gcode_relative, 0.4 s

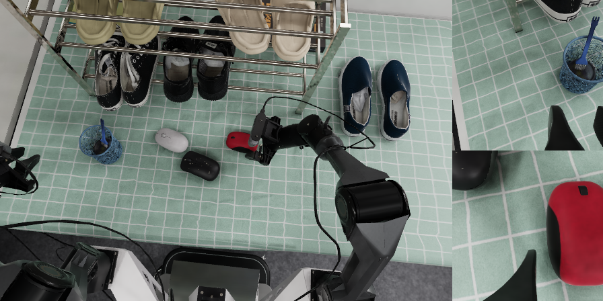R 368 -78 24, 8 58 -81, 98 -18 -3, 78. L 224 429 212, 66 -13 -74, -35 -92 -15, 30. Camera 75 -18 869, 30 2 -95, 10 -100 1

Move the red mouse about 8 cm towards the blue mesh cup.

T1 G91 G1 X-7.4 Y-38.0 Z70.3 A0.0 B0.0 C0.0 S79.4
T2 G91 G1 X0.0 Y0.0 Z0.0 A0.0 B0.0 C0.0 S30.4
